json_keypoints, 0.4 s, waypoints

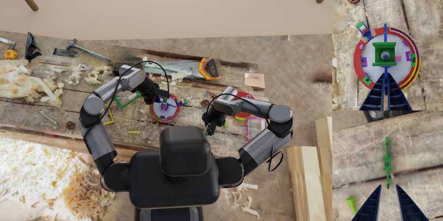R 266 -237 60, -24 9 -97, 36 93 0, 28. L 412 49 114, -17 -43 -89, -93 36 0, 5. Camera -14 33 1271, 30 -2 -95, -5 -100 1
{"right": {"points": [294.9, -247.8, 176.3, 257.3, -259.1, 60.4, 274.5, -214.8, 60.3]}, "left": {"points": [431.9, 100.5, 220.4, 400.0, 53.0, 114.2, 423.3, 44.1, 114.2]}}

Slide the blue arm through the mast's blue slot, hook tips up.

{"right": {"points": [295.0, -247.5, 176.3, 257.3, -258.7, 60.5, 274.5, -214.7, 60.3]}, "left": {"points": [424.1, 101.8, 221.3, 398.3, 52.0, 114.8, 417.5, 46.2, 114.7]}}
